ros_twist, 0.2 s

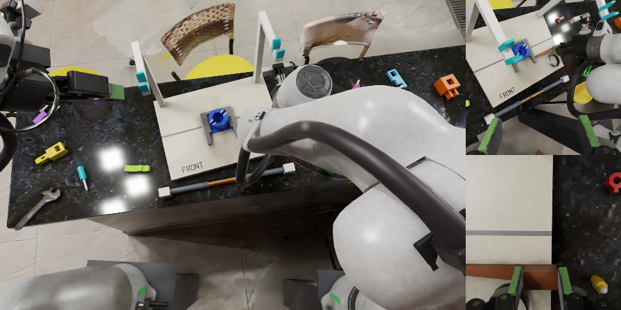R 489 -96 54, 24 9 -97, 31 -95 -2, 35. L 344 239 422, 32 -53 -78, -12 -85 52, 73. Camera 75 5 917, 32 2 -95, 4 -100 -1

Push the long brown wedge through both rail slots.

right_twist: {linear: {x: -0.037, y: 0.139, z: 0.003}, angular: {x: 0.02, y: 0.00, z: -0.01}}
right_gripper: {position: 0.000}
left_twist: {linear: {x: 0.000, y: 0.000, z: 0.000}, angular: {x: 0.00, y: 0.00, z: 0.00}}
left_gripper: {position: 0.073}
